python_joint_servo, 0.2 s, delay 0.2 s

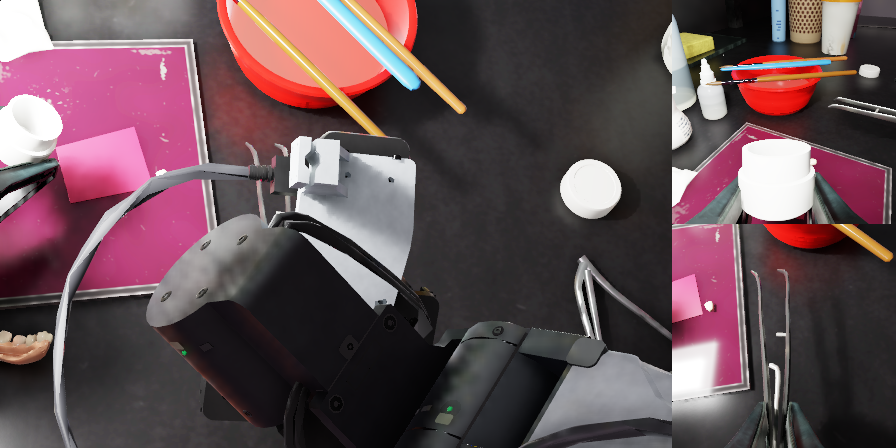R joints 49 79 33 -14 31 49, 256 -146 53, 67 -2 -75, -11 -99 -7, 12. L joints -34 123 38 76 28 4, 337 -18 64, 44 -88 -14, -89 -45 1, 31. Camera 3 3 713, 39 -25 -89, -15 -97 20
right.servo_j([0.859, 1.387, 0.581, -0.253, 0.545, 0.846])
right.gripper.move(0.012)
left.servo_j([-0.600, 2.153, 0.663, 1.323, 0.497, 0.074])
left.gripper.move(0.031)

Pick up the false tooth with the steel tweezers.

right.servo_j([0.767, 1.352, 0.507, -0.136, 0.367, 0.484])
right.gripper.move(0.011)
left.gripper.move(0.019)
